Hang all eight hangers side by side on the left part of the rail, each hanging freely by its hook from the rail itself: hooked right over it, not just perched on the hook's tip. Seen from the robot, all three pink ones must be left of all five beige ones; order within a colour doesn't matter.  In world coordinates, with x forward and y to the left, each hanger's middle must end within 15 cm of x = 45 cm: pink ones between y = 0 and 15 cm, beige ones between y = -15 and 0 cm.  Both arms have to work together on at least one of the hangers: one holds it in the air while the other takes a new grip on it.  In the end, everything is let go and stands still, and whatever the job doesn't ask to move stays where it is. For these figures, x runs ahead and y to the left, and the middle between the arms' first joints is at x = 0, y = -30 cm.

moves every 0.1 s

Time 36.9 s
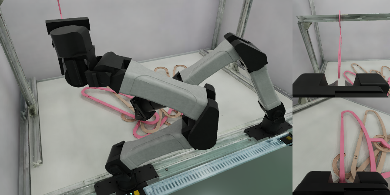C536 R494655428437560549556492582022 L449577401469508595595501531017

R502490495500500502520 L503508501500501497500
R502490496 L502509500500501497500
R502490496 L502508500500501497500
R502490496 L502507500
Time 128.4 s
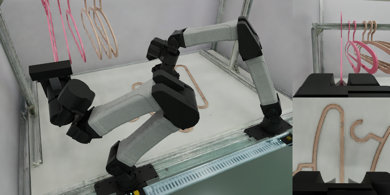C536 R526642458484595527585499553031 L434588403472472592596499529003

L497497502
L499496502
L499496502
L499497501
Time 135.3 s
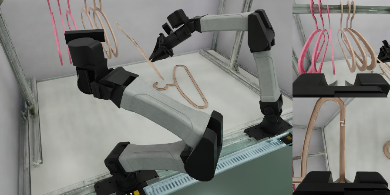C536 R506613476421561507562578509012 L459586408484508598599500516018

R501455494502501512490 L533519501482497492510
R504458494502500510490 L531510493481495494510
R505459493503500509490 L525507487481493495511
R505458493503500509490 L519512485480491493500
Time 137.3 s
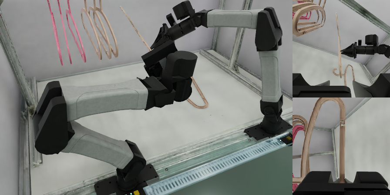C536 R506600474415552509552585510012 L520594419483503599587454516057

R499504501 L500502500504496494500
R499503501 L500505499502498496500
R499503501 L501507499
L501507499
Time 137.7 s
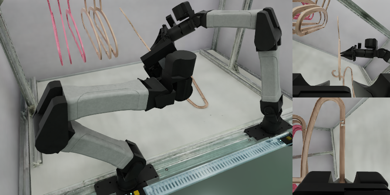C536 R506601474415553508553584509012 L520592419481501598585450517057

L501507499
R500498501 L501505499
R500498501
R500498501
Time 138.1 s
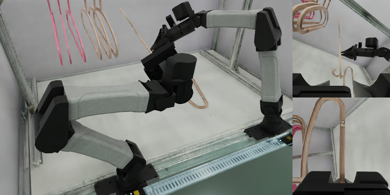C536 R506601474416553508553584509012 L520594419480501598585450517057

R500498501
R500498501
hold
hold
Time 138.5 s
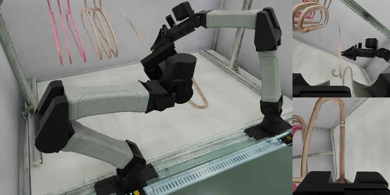C536 R506602474416553508554584509011 L520594419480501598584448517057

hold
L500500501
L499500502
L498500504498500500500
L498500506497499500500
L496499510496499500500
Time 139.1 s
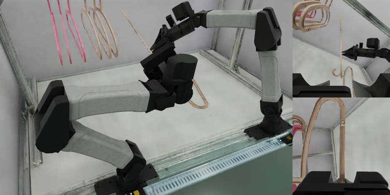C536 R506601474416553509553584509011 L520595419479502598583448519057

L496495512496500499500
L495495516497501499500
L496495519497502499500
L498496521498503500500
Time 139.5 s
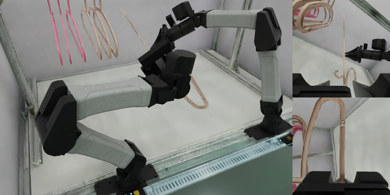C536 R506601474415553509553584510011 L517596424475505597582448524057

L500494520499504500500
L503491515500505499469
L504489511501505498469
L505488508501504499460
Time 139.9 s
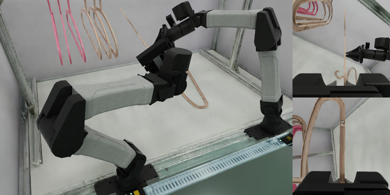C536 R506601474416553509553584510011 L516597428477507597582448523014

L504488506501503499477
L502489504501502500495
L500490503
L500490503
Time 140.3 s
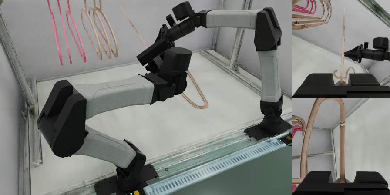C536 R506601475416553509554584510011 L517597429478507597582447522004

L500490503
L500490503
R499499498 L499492502
R499500498 L498495501
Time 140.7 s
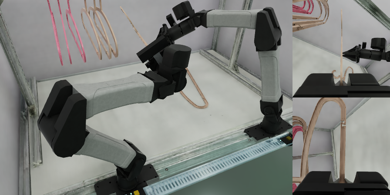C536 R506601475415553509553584510011 L518595429480506598582447520003

R499501498 L497498500
R499501498 L497499500
R500501498 L497499500
R500501499499500500524 L497499500
R500501499499500500524 L498499500
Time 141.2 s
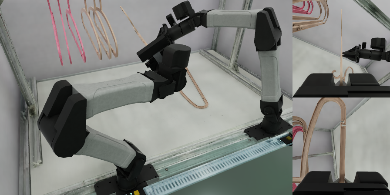C536 R506601475415553509553584510023 L518595429480506598583448521003

R500501499499500500523 L498499500
hold
L502499499
L502500499
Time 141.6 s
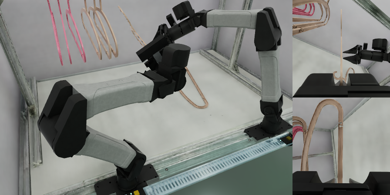C536 R506601475415553509553584510036 L517595430478506597583448522003

L502500499
R501501499500499500509 L502500499
R502500500500500500509
R510496501500499500506
R517491502
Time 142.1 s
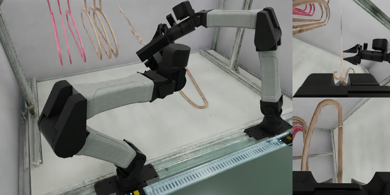C536 R507601475415552509553584509046 L517595430478506597583448522003

R532491506500500497500 L501499499501501503497
R545491509502501494500 L500498498501501506497
R557503512505502487500 L498499493503502513497
R562516511507502481500 L496501488505503520497
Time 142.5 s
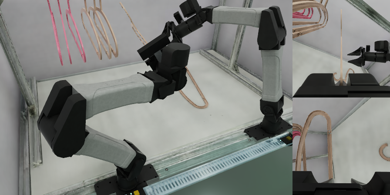C536 R517600481419557513558581509046 L517593429479503598586452519003

R565539512508502472500 L488503480507503526497
R568559516508503465500 L479501476509502530497
R572570519508504459492 L464490477511496532497
R576574522508504457492 L453481481513490532497
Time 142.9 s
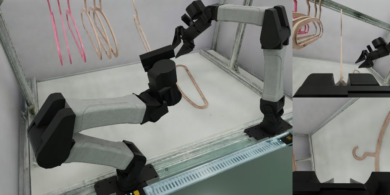C536 R534612487438575521578561512037 L510595422483489598596476514003

R577576525508504455493 L447476490512486529497
R578581526506503453500 L445475496511484527497
R574578524504502455500 L455479504509487522497
R570569521503501457500 L471488508506493518497
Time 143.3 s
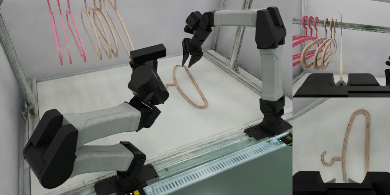C536 R552631495471591528596527512032 L491587422467474591594491532003

R557550515503501466500 L489498510502500514497
R545534511503500474500 L499504510500503511497
R532521505502500483500 L506508508498505509497
R523515502500499488500 L508510507497505508497
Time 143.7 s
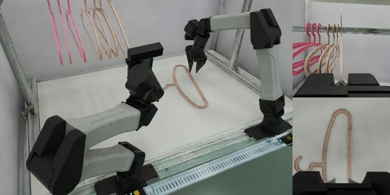C536 R562639498490594532599507512032 L488585424467470589594496534003

R518513500499499491500 L508510505497505506497
R515512499498500493500 L506511505497504505497
R514512498498500493500 L506511504497503505497
R514512498498500493500 L505511504497503505497
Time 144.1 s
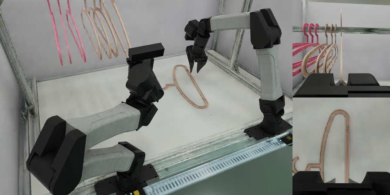C536 R563640499492594533599504512032 L489585424469469590595498532003

R512511497498500494500 L504510503497502504497
R508508497498500496500 L503509503497501503497
R504504498 L502506502
L500503501
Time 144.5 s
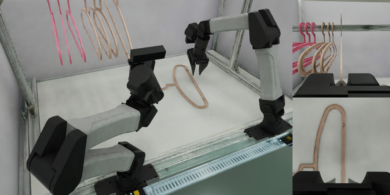C536 R566643498496595531599500512032 L490587425471471591595501530003

hold
hold
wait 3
R499502501 L498500499
R499506502 L496500500
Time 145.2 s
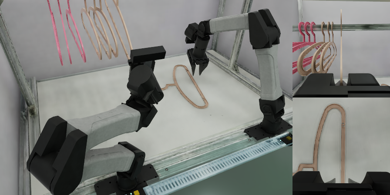C536 R566643498497595530599499512032 L489588425471471591595502530003

R500515506500500500509 L492502501499499500497
R499522510501500500509 L488502502498499500497
R497528514502500501506 L487503504
R495530516503500502500 L488502507498501499497
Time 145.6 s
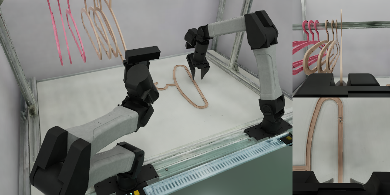C536 R568650498500596527599497512043 L484589425467473590594502534003

R493524516504500503500 L493502510
R491518517505500504500 L497499512499503499497
R490511516506499504500 L500495513501503499497
R490507515505499504500 L500492514502503499497
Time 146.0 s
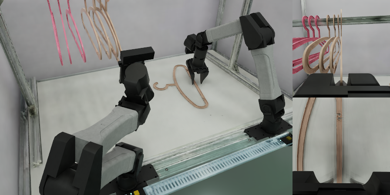C536 R568656499500596527599497512043 L481592428467475591594503535003

R491503512505499504500 L500491516502503499497
R492501511504500504500 L499488516503503499497
R492500510504500503500 L499486517504503499497
R492500510504500503500 L499484518505503499497
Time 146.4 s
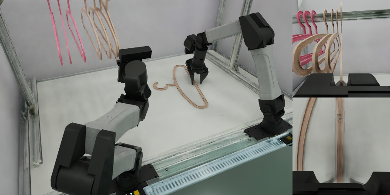C536 R568657500500596527599497512043 L479594433467477592594504535003

R492500510504500503500 L499483517505503498497
R492500510504500503500 L499481516506503498497
R492500510504500503500 L500481513506502498497
R493500509504500503500 L501481510506502499497
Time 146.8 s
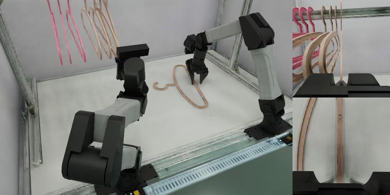C536 R568657500500596527599497512043 L478594437468477592594503534003

R493500509504500503500 L502481506505501499497
R493500509504500503500 L501483504505501499497
R493500509503501503500 L501484502504501499497
R493500508503501503500 L501484502504501499497
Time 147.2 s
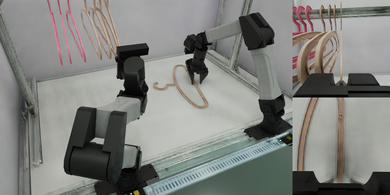C536 R568657500499596527599497513043 L478594438469477592594503533003

R493500508503501503500 L501484502504500500497
R493500508503501503500 L501484502504500500497
R493500508503501503500 L501485501504500500497
R493500508503501503500 L500488500503500500497
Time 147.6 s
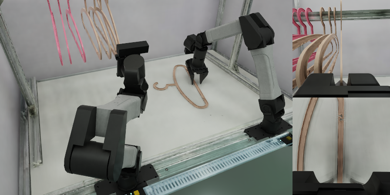C536 R568657500499596527599497513043 L478592439469476592595502532003

R493500508503501503500 L500492499
R493500508503501503500 L500493499
R493500508503501503500 L500493499
R494500508503501503500 L500493499
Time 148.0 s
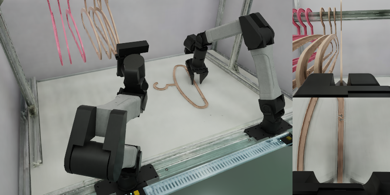C536 R568657500499596528599497513043 L478592439469476592595502532003

R493500508503501503500 L500494499
R493500508503501503500 L500495499
R493500508503501503500 L500496499
R494500508503501503500 L500496499
R494500508503501503500 L500496499
R493500508503501503500 L500497499
R493500508503501503500 L500497499
R494500508503501503500 L500497499
R494500508503501503500 L500497499
R494500508503501503500 L500497499
R494500508503501503500 L500497499
R494500508503501503500 L500497499
R494500508503501503500 L500497499
R494500508503501503500 L500497500
R494500508503501503500 L500498500
R494500508503501503500
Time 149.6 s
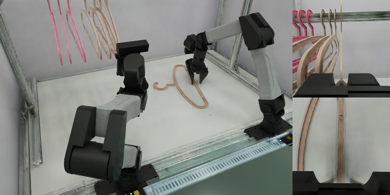C536 R568657500499596528599497513043 L478591439469475592595502533003

R494500507503501503500
R494500507503501503500
R494500507503501503500
R494500507503501503500 L500501500
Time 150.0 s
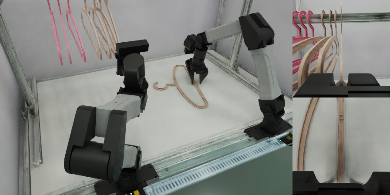C536 R568657500499596528599497513043 L478590439469475592595502532003

R494500507503501503500 L500503501
R494500507503501503460 L499506502
R494500507503501503460 L499510503
R498500502501501501471 L497513507
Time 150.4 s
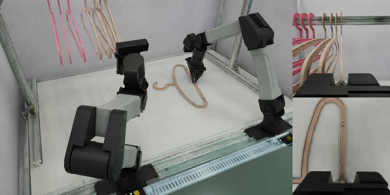C536 R565657503496594532599500513012 L478589439469472591595500532003

R504501495498501499488 L495517511
R507501490496501497488 L495516510495500500497
R507501490496501497488 L497514508493501499497
R507499490496501497490 L500508501490502497497
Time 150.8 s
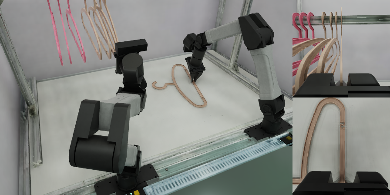C536 R565657504495594534599501513012 L477589441469472591595501533003

R507497490496501497490 L501504496487502496497
R506487490496500497490 L503500489485502495497
R506478490496500497490 L504497486485502495497
R505461489496500499490 L506495485485502494497
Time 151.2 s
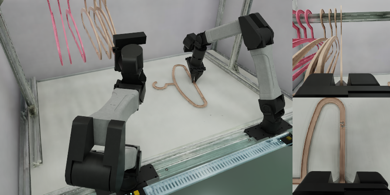C536 R565656503496595532599500512012 L477587437470483594595502531003

R502445491497500500490 L506493484485501493497
R489432488498499509490 L507492483485500493497
R478424482498499517490 L507491482486500494497
R463424470497498529490 L506492483486499494497
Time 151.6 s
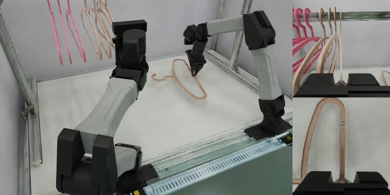C536 R563645502491595530599506510012 L480582431471497596596501529003

R449423461495497538490 L505492483486499494497
R438424455494495545490 L505494484487499494497
R431429451493494549490 L505497485486498495497
R425431449491492551490 L504501487487498495497
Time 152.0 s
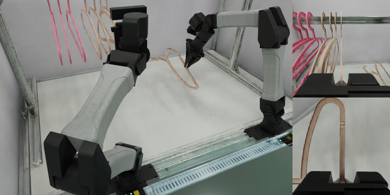C536 R551630494461588527592538508012 L482575425472505596596499528003

R423428451491491552490 L503508490487497496497
R429426457492490549490 L501514494488497498509
R436423461494490546490 L500518497489497499500
R452430469497491538490 L498522498489496500515
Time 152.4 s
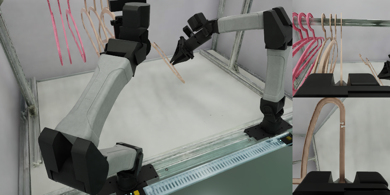C536 R529618482425564515566575504012 L484571422474510596596495527006

R466438475499493530490 L498523499490496501515
R480450481501494521490 L498525497490496502508
R489458485502495514490 L499529496489497502500
R495465486503495510490 L503531490489497502500
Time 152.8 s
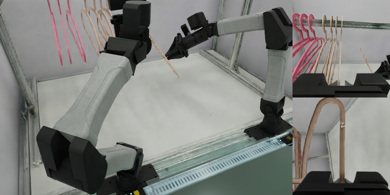C536 R522612480416552513553585503012 L484569422473509596596493527018

R497469485503495508490 L507534484490498502500
R498471485503495507490 L522542484492499499500
R499472485504496507490 L530551488494498497500
R499475487504496506490 L544559497498497493513
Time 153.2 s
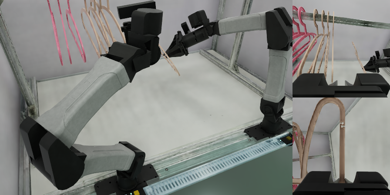C536 R522607478413548511549587505012 L497575418483510598597486518021

R499483491503497504490 L552559507503495489513
R499494497 L559555512507493485527
R500503501 L564550513510493482518
R500505502 L558541509510494480517
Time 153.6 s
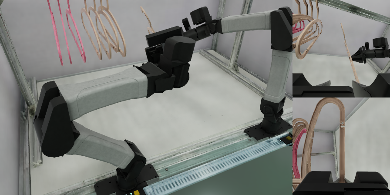C536 R522603476411545511546589508012 L517589421487507599596476515054

R500505502 L551534505510494478500
R500505502 L532523502508494481500
R500505502 L519517500507494484500
R500505502 L505515499503495491500
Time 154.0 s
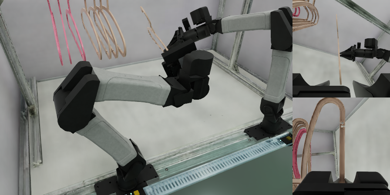C536 R522603476411545511546589508012 L534595423487501599589457513058

R500505501 L498516499501496497500
R500504502 L495517499499496502500
R500504502 L495520498497497505500
R500504502 L495523498496497508500
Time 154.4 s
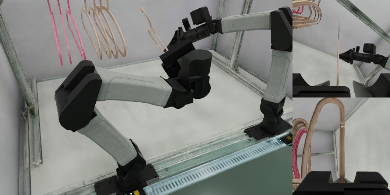C536 R522603476411545511546589508011 L535592424485498599584447512058

R500504501 L495525498496498509500
R500504501 L496524498496498510500
R500503501 L497517499497499508500
L499506499498500504500
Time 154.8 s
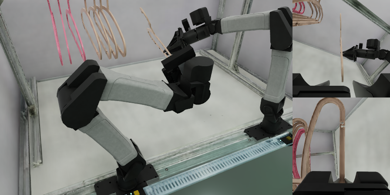C536 R521604476412546510546588508011 L534598423483500599587453515058

L498501499
hold
L499498500
L500497500
